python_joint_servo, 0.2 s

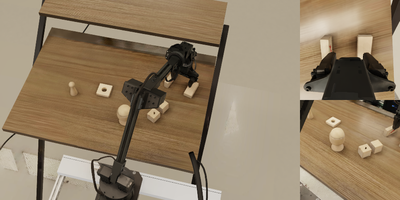R joints -16 36 -18 1 72 0, 408 -122 47, -1 0 -100, -29 -96 0, 49. Camera -420 -183 1182, 54 11 -84, 21 -98 0
arm.servo_j([-0.277, 0.632, -0.307, 0.023, 1.254, 0.001])
arm.gripper.move(0.049)

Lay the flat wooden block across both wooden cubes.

arm.servo_j([-0.299, 0.645, -0.314, 0.019, 1.239, -0.028])
arm.gripper.move(0.050)
